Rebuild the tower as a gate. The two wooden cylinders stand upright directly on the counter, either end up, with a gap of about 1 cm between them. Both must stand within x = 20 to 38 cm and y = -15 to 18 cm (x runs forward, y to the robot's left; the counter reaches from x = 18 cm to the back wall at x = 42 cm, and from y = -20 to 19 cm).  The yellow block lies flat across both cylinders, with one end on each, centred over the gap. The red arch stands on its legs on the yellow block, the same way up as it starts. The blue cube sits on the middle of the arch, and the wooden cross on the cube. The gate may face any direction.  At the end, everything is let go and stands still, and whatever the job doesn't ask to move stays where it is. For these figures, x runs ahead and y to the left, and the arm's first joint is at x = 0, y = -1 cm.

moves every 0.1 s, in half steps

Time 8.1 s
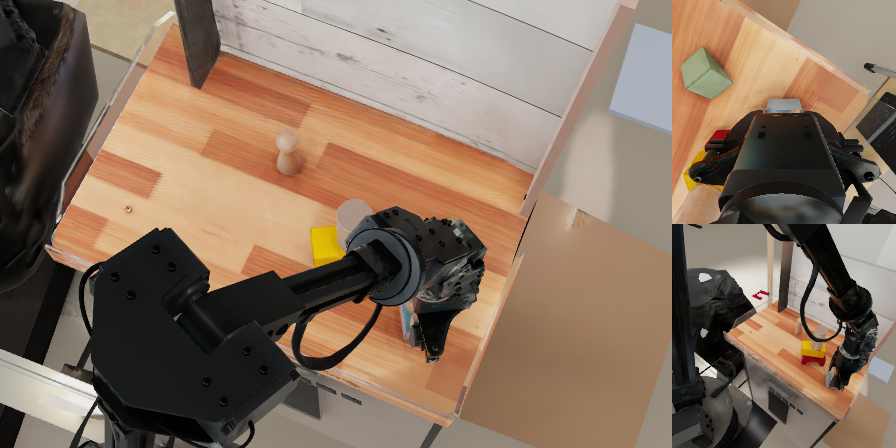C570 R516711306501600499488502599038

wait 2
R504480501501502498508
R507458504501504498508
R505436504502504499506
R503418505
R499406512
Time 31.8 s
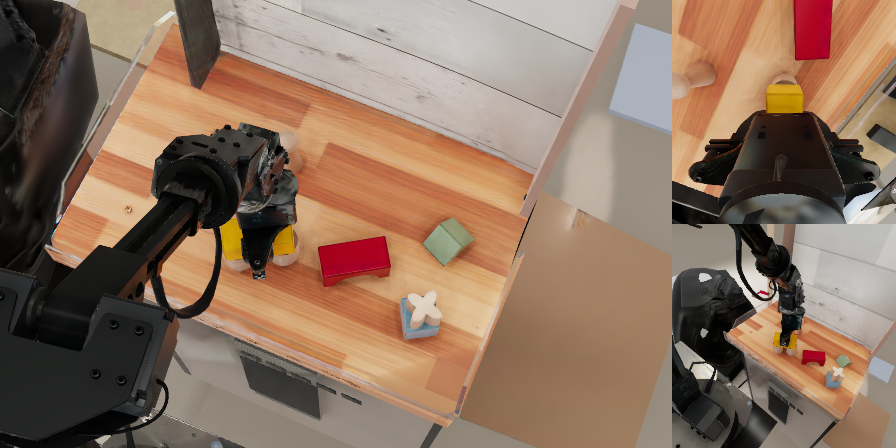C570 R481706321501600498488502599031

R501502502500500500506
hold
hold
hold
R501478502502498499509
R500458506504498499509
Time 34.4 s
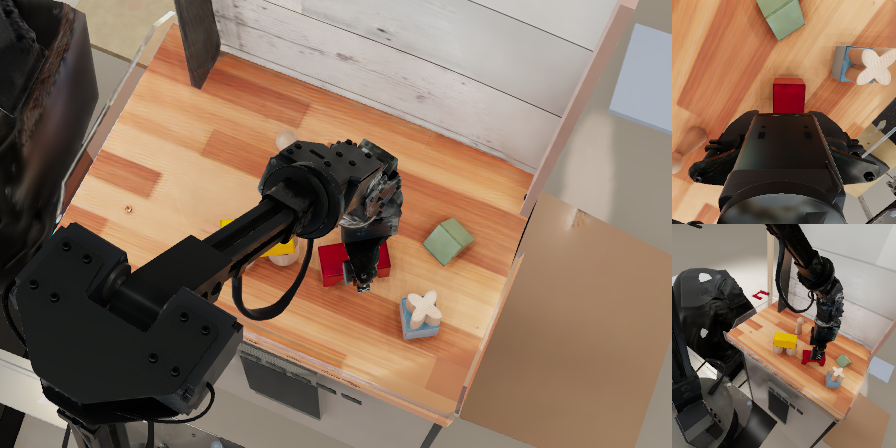C570 R501707319502600499481501598046

R502502494
R504502495
R501502496
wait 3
R501512498
R501524498498500501500
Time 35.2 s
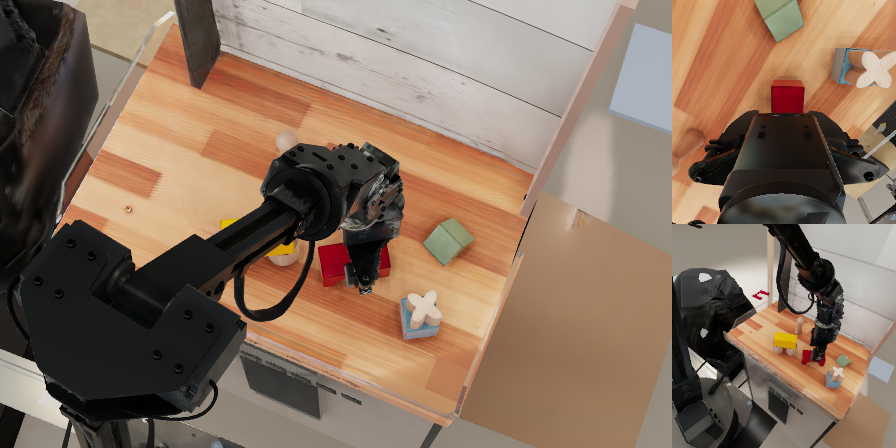C570 R502708319502600499481501598046

R499528496
R501526496
R501520498500500500495
R499512498499500502495
R498506499499500502477
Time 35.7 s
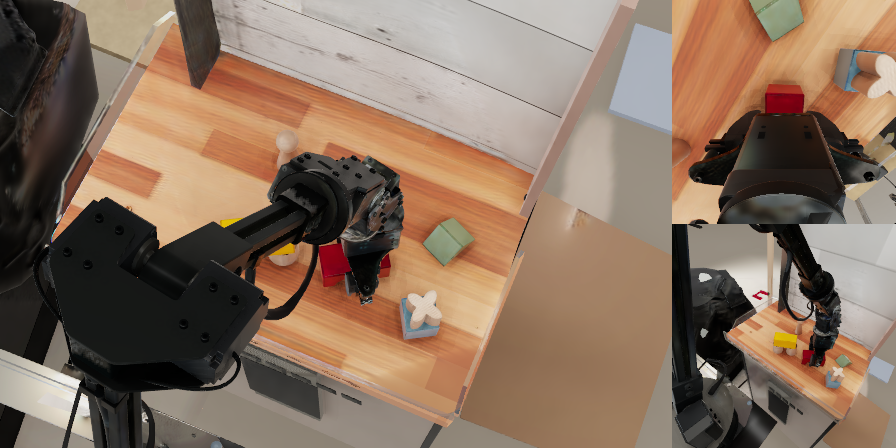C570 R502713318502600498480503598038

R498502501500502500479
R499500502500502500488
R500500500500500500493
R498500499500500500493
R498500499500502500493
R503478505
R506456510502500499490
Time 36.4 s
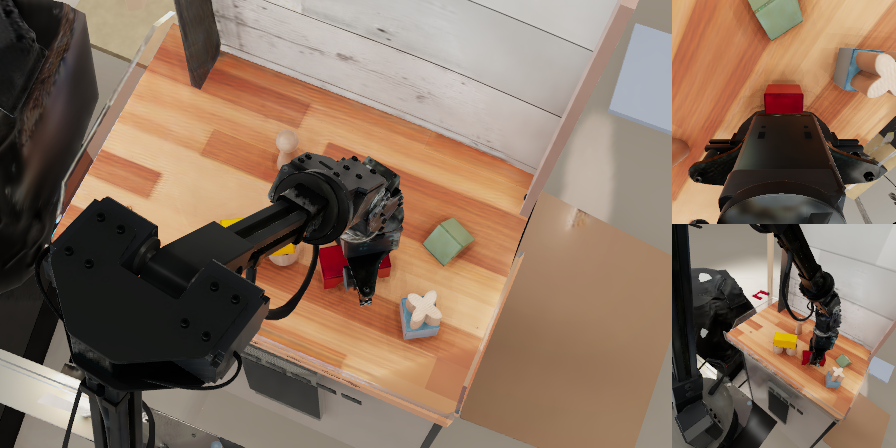C570 R502712317501600497480503598029

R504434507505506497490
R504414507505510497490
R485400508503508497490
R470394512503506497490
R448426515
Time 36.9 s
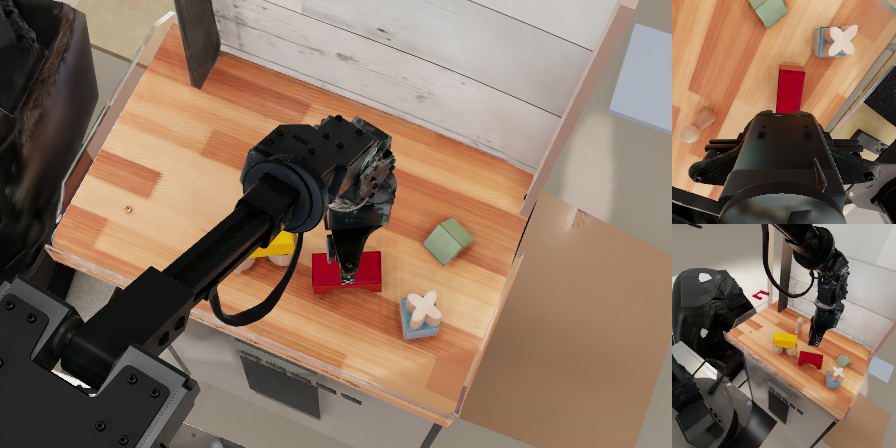C570 R498694318500600497489503599021

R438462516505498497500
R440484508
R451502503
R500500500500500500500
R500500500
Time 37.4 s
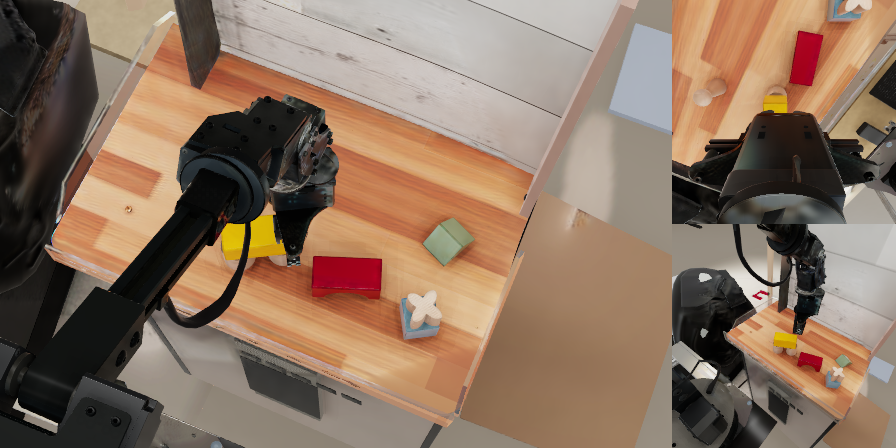C570 R489691320500600498489502599019

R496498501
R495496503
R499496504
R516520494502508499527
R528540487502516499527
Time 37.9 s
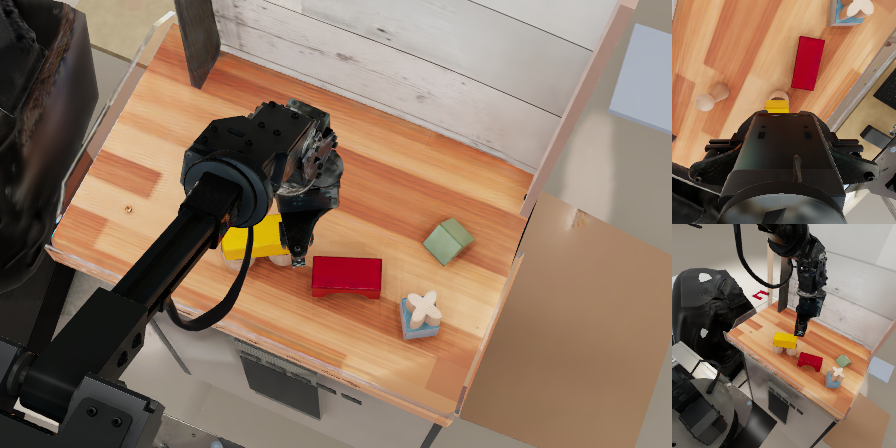C570 R490693320502600500491500600036

R527536485500514500516
R527534485498514501500
R524530488500512500500
R522530489498512499500
R514520494498508501500
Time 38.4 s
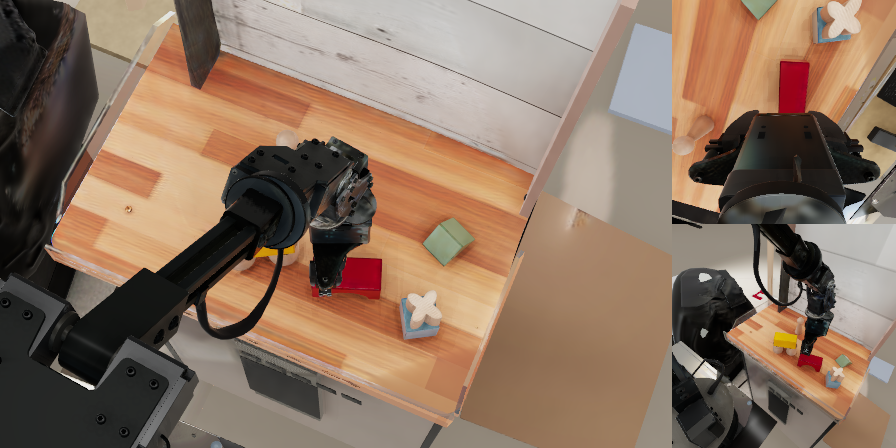C570 R496701317502600499500501600045

R510516494
R512514495
R511514497
R509514496
R509512496
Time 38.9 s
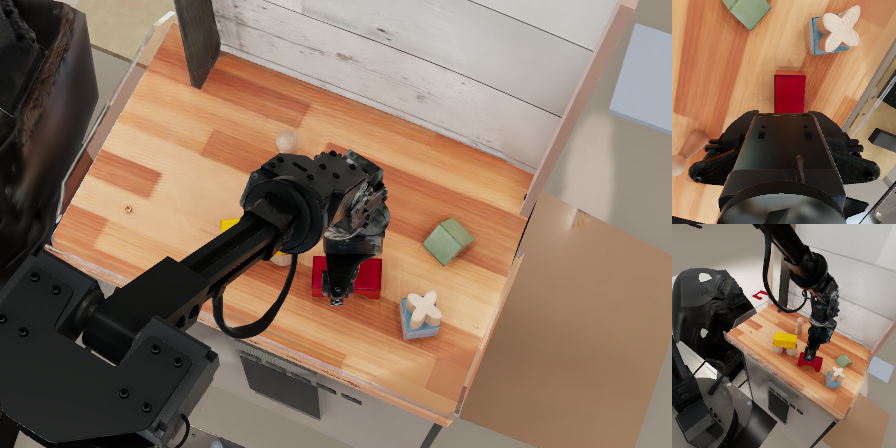C570 R499705316501600498502502600045

R507512496
R509510498
R504506499
hold
hold
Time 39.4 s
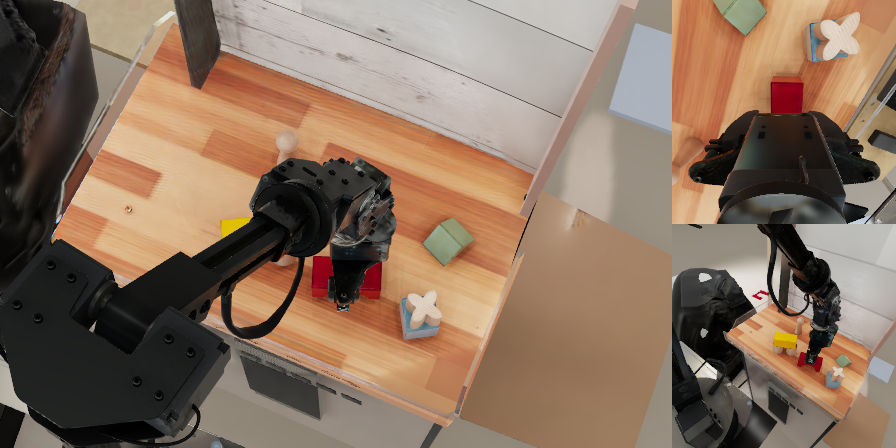C570 R500707315501600498502502600045

hold
R502512501502502499500
R502526501
R499530496
R498530493
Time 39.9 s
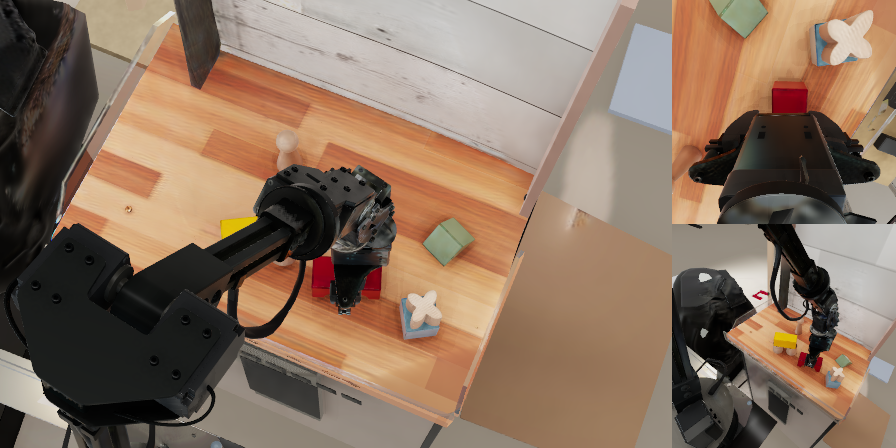C570 R500711315502600500503500600045

R499520496500502500496
R499512496
R501506498500500500477
R500502500500500500479
R501500498500500500488
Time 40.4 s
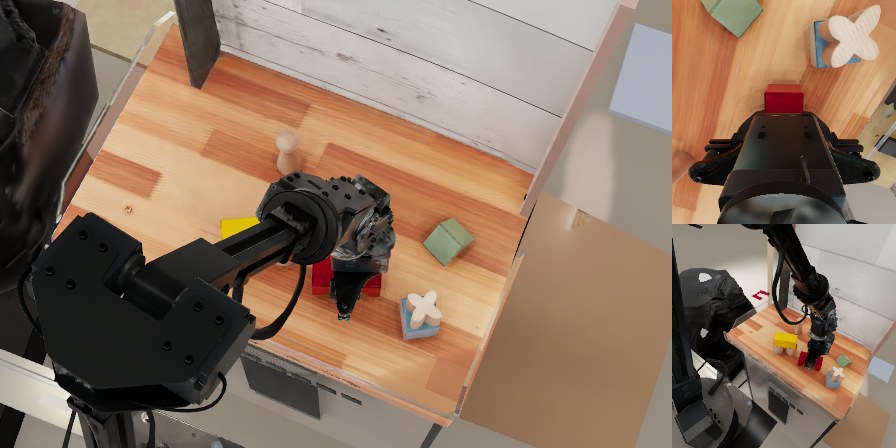C570 R500713315502600500503500600029

R500500500500500500493
R500500500500500500493
R500500500500500500492
R501478504
R504456509501498498490
R502434507
R502416507
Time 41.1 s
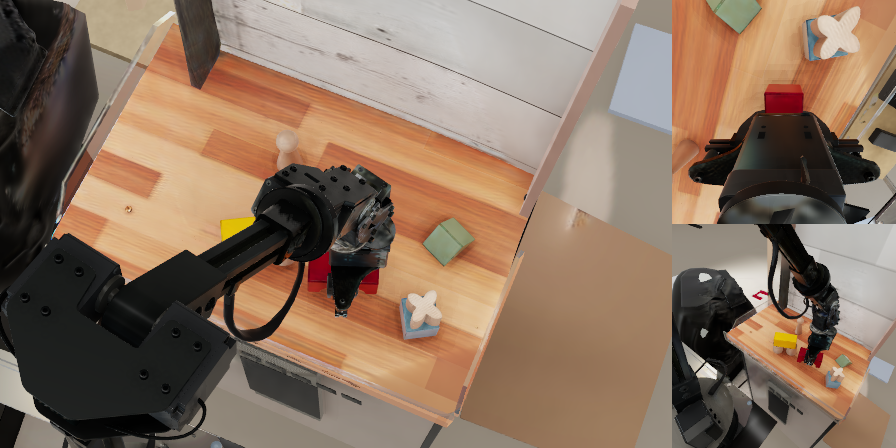C570 R499708314500600498503502600029

R491400512504492499490
R481390516505486497490
R474388518504490495490
R466392518503496497490
R452420522503494497490
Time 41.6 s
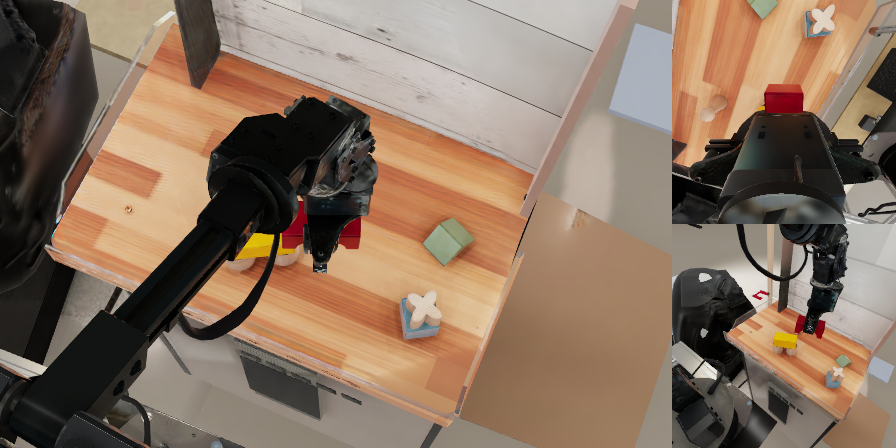C570 R495684316499600498499502600029

R441448525503492497490
R449468519501490498490
R461506512501488496490
R467540508499488498490
R467550506497486497490
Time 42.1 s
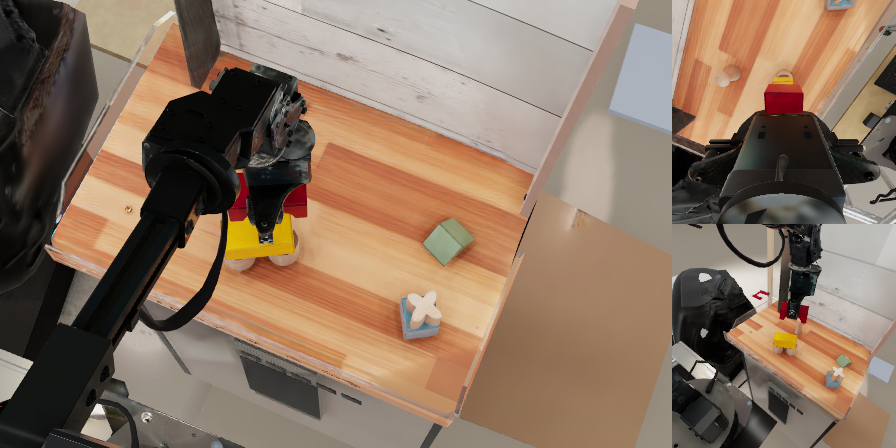C570 R484682321500600501492499600029

R476540504496490499490
R485536500496494499490
R494532500
R495530496
R497524497
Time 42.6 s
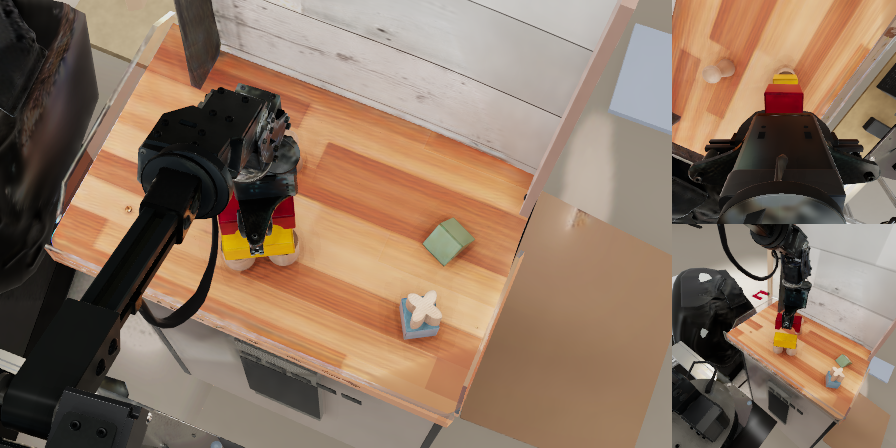C570 R482690322501600500489500599029

R496520499
R496518501
R496516499
R496516499
R496516499
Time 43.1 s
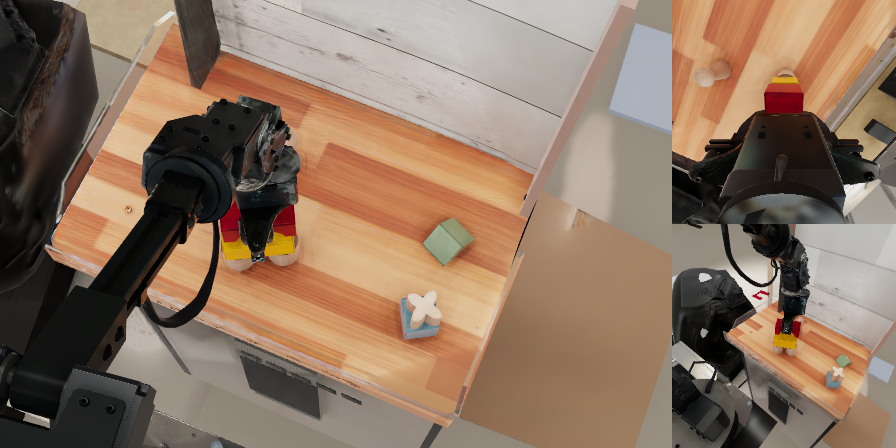C570 R482694322501600500489500599029

R496510499
R498504499
hold
hold
hold
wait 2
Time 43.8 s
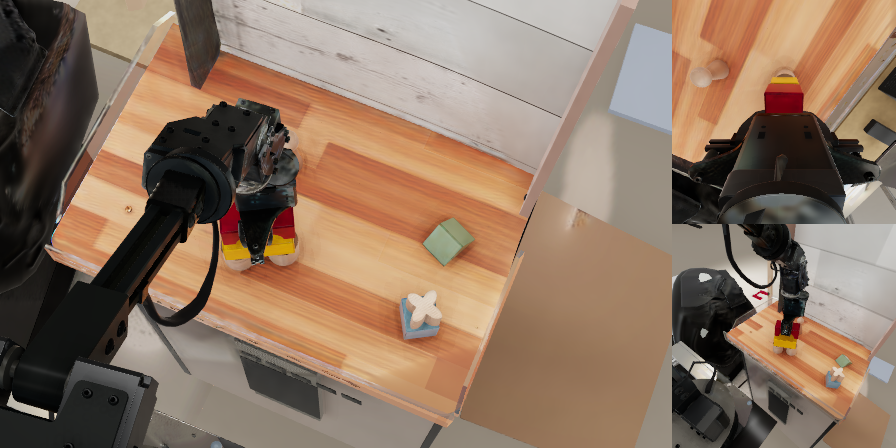C570 R481695322501600499488501599029

hold
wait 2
R498508499
R496516499
R497516495
R497512495
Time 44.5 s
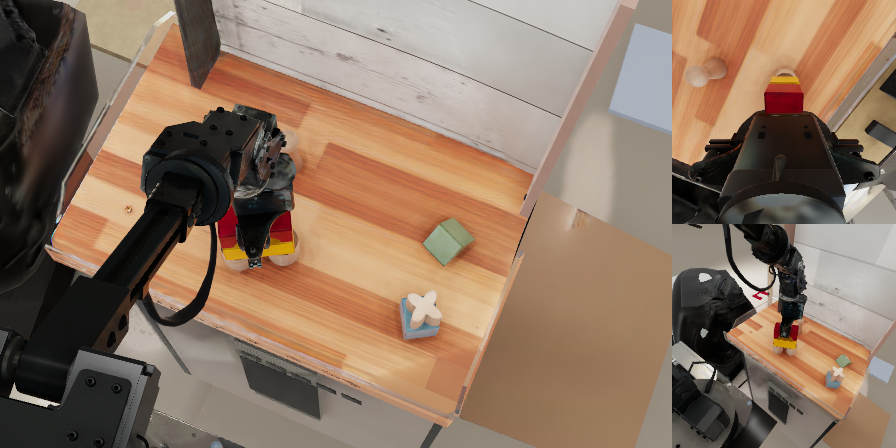C570 R481697321501600499488501599029

R499508498
R500504500
R501502498500500500514
R501502498500500500509
R501502498500500500506
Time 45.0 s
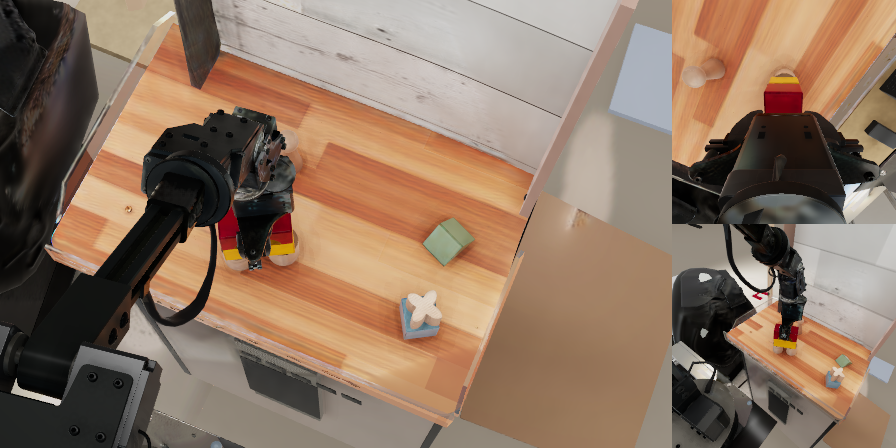C570 R481698321501600499488501599038

hold
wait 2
R499478504502500501508
R498456508502500499508
R518442501502498499505
R538434496506496500500
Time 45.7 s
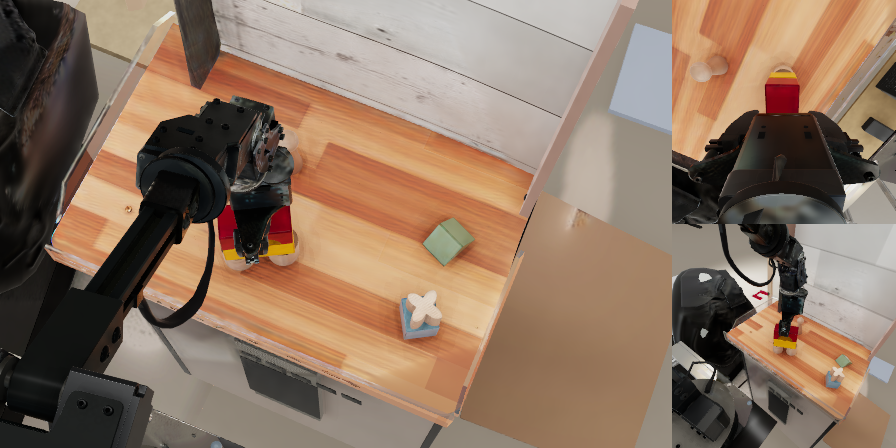C570 R482692321501600499487501599045

R559462483502498499500
R573488474500502500500
R561498475
R562504478
R568512477502502499500
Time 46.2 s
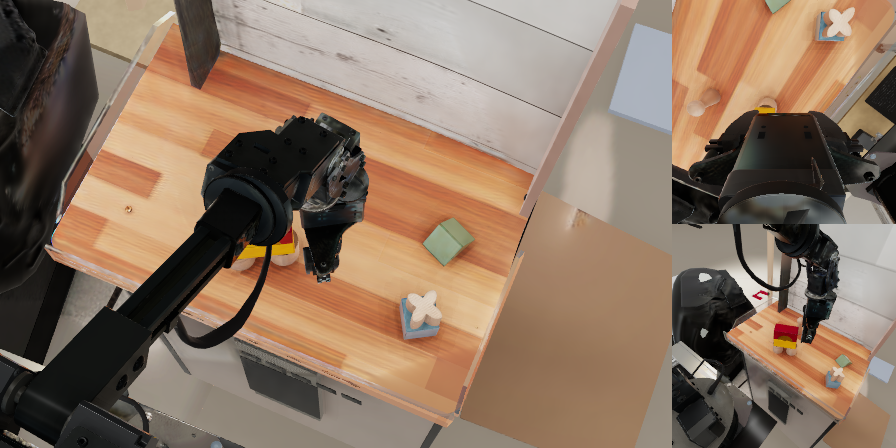C570 R496690316501600500485500599045

R561512481
R560516479
R562520478
R556518478
R546518482
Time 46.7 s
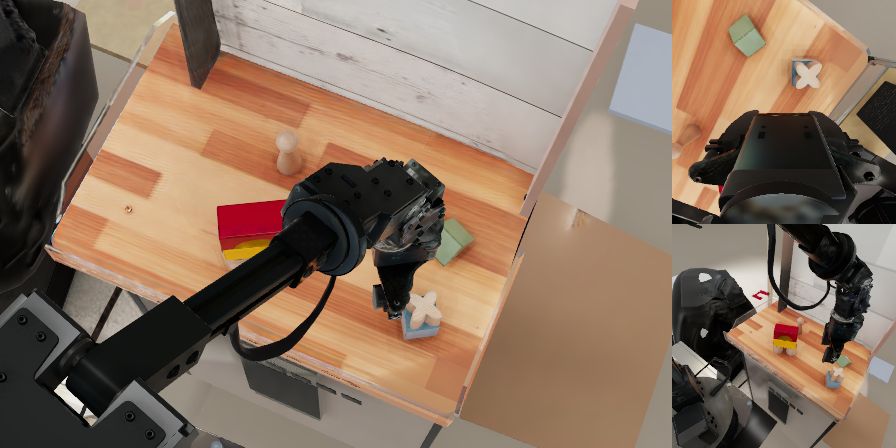C570 R508695310501600500486500599045

R538516483
R533514486499502498500
R528512489
R522510494
R521506493
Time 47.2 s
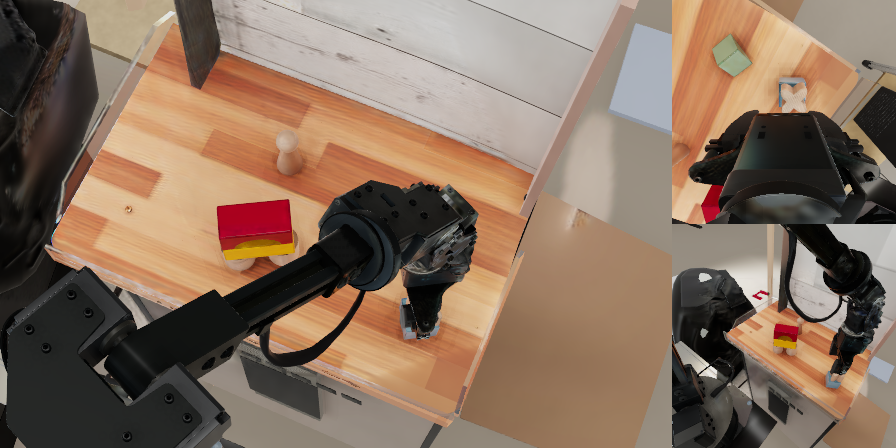C570 R513699307501600499487501599045

R516504494
R511504497500502500500
R505508495
R504510493498500499500
R504508495
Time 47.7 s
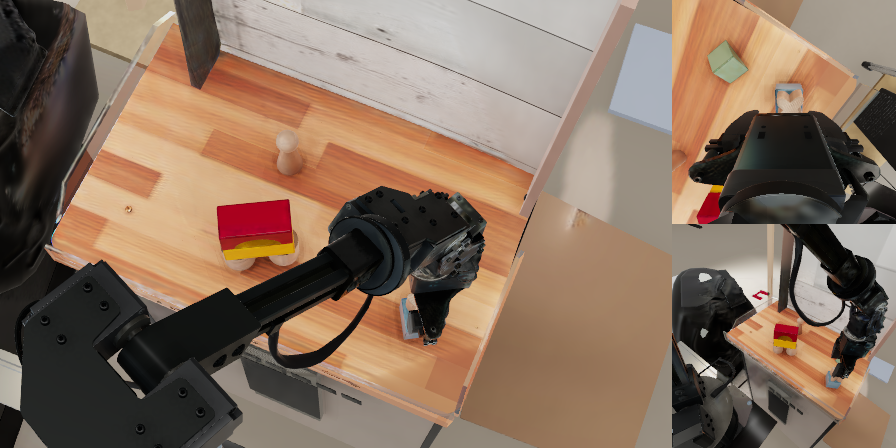C570 R515700307501600499488501599045

R503506497
R505502497
R505500497
R504500495
R504500495
R503500497
hold
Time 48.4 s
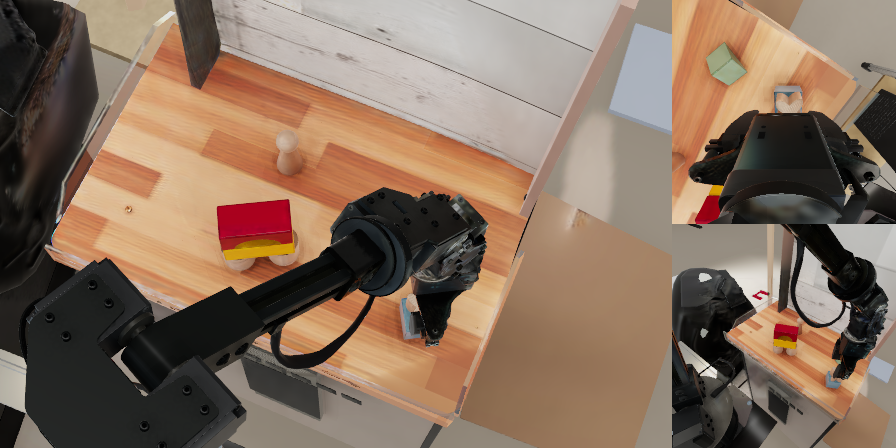C570 R515701307502600499488501599045

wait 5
R500516500
R502530501
R501542496499502504500
R500544494
R499536496
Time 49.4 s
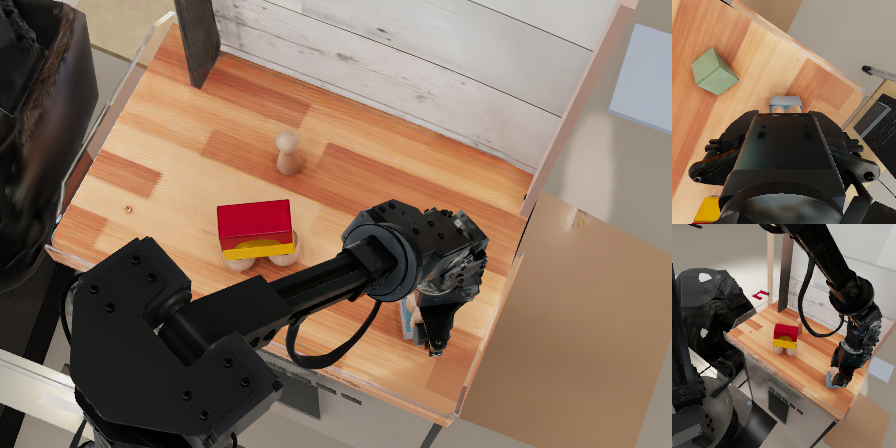C570 R516708306502600498487502599045

R499526498
R498514501499502502496
R498510499
R498504501500502500476
R498502501500502500478
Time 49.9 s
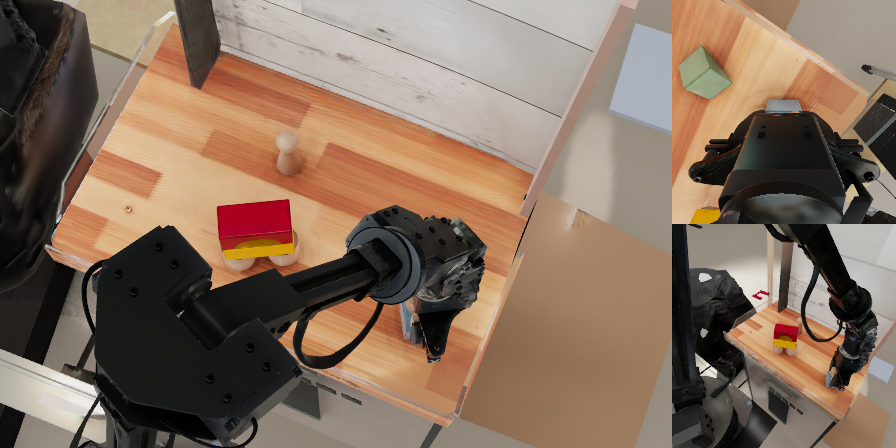C570 R516711305501600497487503599031

R499500502502502501488
R498500501502502501492
R499500502500502500492
R499500502500502500492
R503478505502502499490
R504456507503502497490
R497434512
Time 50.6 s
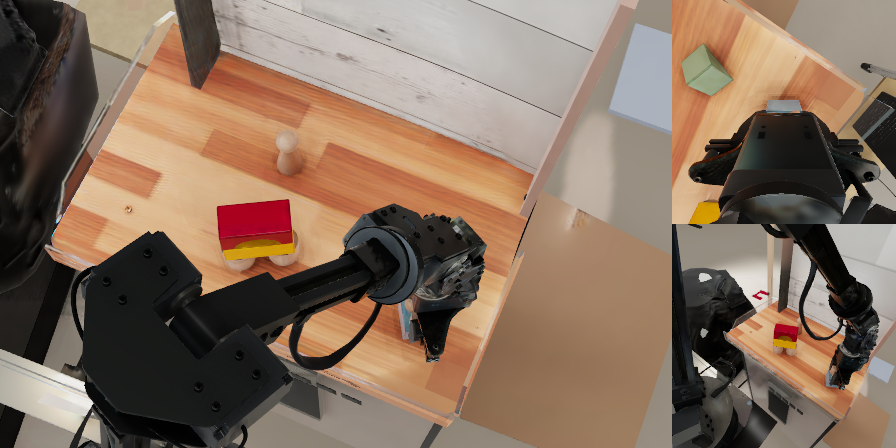C570 R516708305500600497488503599029

R485418517
R466412526
R445410535503500497490
R436426536
R437444535502496494490
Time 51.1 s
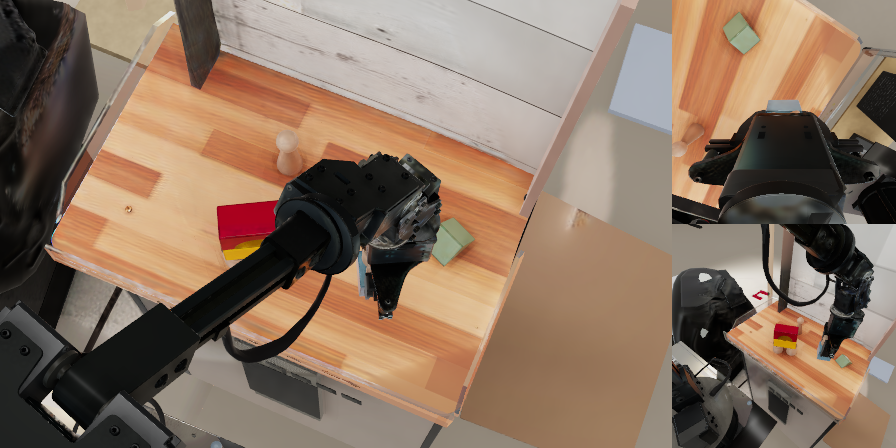C570 R505691310501600498492502600029

R443456528
R440468531
R437478533
R440482529502496499490
R462486519
